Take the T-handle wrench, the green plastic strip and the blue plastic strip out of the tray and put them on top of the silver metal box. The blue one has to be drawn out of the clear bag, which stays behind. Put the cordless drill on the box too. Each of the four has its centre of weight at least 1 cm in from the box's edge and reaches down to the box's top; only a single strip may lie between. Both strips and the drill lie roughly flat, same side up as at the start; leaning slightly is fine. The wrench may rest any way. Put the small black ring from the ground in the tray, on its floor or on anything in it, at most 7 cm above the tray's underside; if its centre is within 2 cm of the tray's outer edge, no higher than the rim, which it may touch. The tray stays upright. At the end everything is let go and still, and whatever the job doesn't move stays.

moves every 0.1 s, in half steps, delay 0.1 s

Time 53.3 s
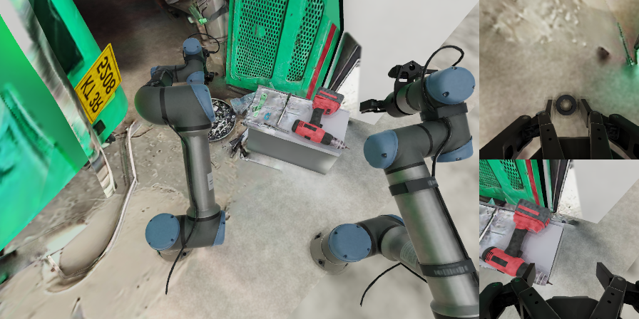C564 R610669376504588547600499493088 L451766499503596527599500489043

hold
L499498502500500500460
L499498502500500500460
L499500502500500500460
L500502500500500500470
L500502500500500500470
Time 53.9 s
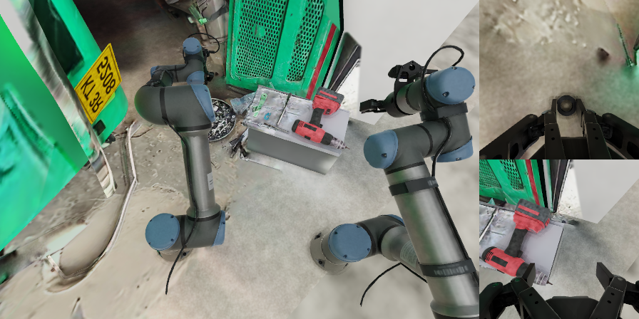C564 R610669376504588547600499493088 L451766499503596527599500489030

L500500500500500500470
L499488497
L500476496
L500466496
L500464496
L499470497
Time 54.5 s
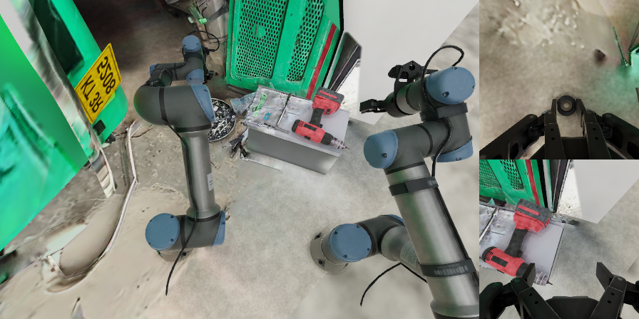C564 R610669376504588547600499493088 L451762498503596527599500489030

L498480499
L498492499
L498496499
L498496499
L499496502
L499496502
hold
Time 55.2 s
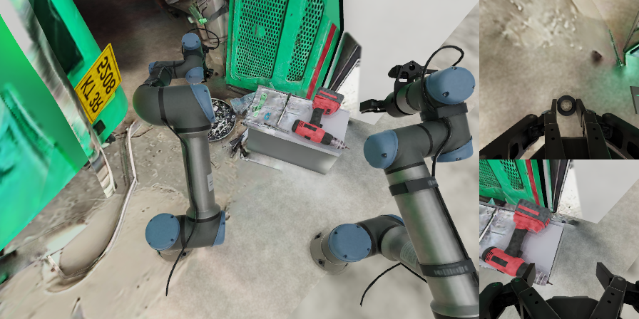C564 R610669376504588547600499493088 L451760498503596527599500489030

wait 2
L502496490
L508490464
L518484430
L526478398
L531478377
